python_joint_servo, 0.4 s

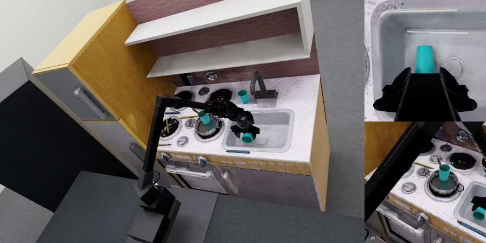R joints -30 48 5 32 38 -58, 354 -151 -18, 20 21 -96, 8 -98 -20, 49. Camera -199 -510 749, 52 57 -64, 36 -82 -44
arm.servo_j([-0.516, 0.829, 0.079, 0.553, 0.665, -1.011])
arm.gripper.move(0.049)

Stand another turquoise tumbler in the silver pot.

arm.servo_j([-0.492, 0.914, 0.040, 0.590, 0.628, -1.035])
arm.gripper.move(0.050)
